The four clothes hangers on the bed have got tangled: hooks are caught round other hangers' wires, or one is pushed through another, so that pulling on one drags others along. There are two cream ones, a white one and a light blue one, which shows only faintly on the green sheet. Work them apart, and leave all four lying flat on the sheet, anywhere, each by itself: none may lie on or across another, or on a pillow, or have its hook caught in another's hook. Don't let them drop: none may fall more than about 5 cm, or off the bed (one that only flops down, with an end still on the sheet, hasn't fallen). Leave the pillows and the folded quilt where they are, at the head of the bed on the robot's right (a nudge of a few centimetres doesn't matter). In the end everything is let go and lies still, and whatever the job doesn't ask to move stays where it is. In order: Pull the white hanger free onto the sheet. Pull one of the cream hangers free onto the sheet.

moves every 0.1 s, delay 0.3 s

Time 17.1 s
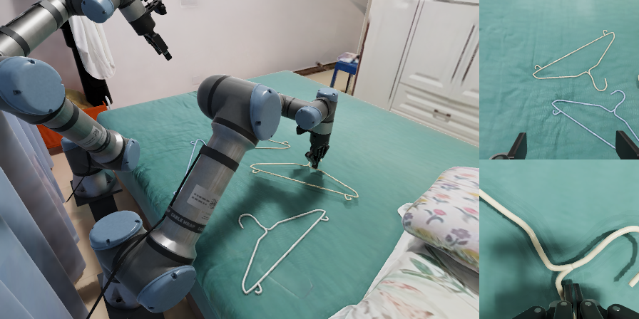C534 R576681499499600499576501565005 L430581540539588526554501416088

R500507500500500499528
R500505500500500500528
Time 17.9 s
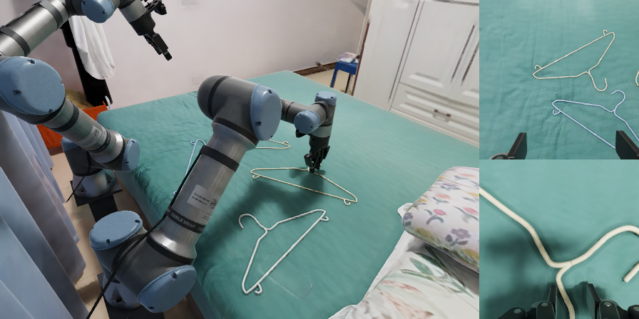C534 R576684499501600500576499565033 L430581540539588526554501416088

R487419492500500500540
R483421490500500500540
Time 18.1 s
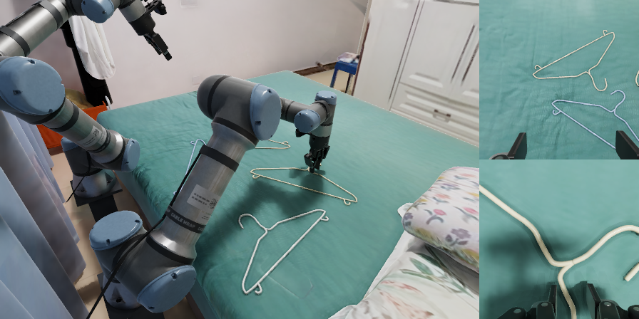C534 R576683499501600500576500565033 L430581540539588526554501416088

R482426489501500500530
R484442491501500499516
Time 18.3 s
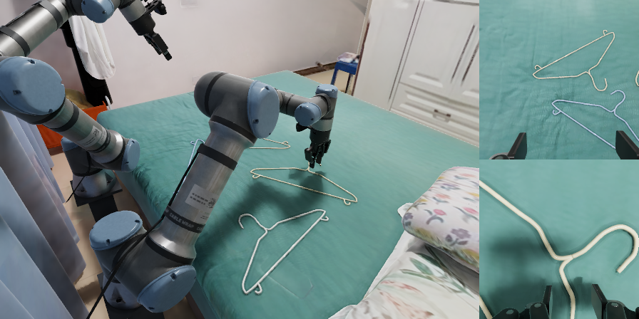C534 R576675499501600500576500565050 L430581540539588526554501416088

R487455493501500499515
R491471495500500500508
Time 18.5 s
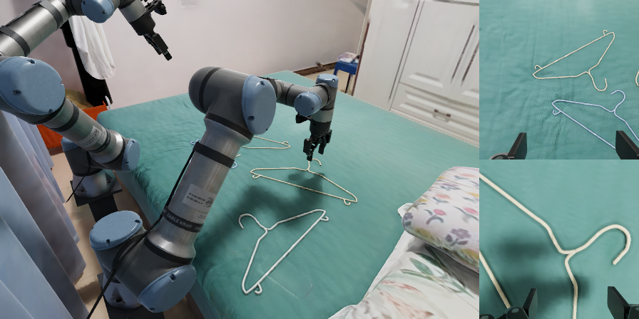C534 R574666497501600500576500565072 L430581540539588526554501416088

R494482497
R497490498
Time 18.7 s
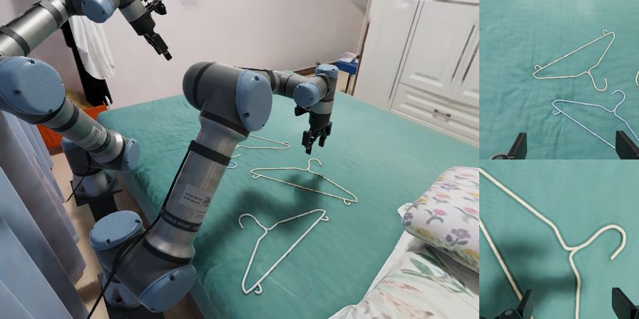C534 R572658496501600500576499565082 L430581540539588526554501416088

R499493499
R500495500
